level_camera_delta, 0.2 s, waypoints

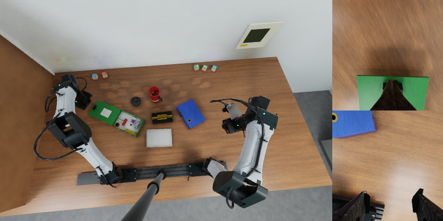R 313 692 174, -6 98 17, 96 1 29, 57. L -502 812 341, -16 98 7, 39 0 92, 0. Camera 896, -1 94 34, 100 1 0

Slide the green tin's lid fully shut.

R501490505504499499499 L500500500
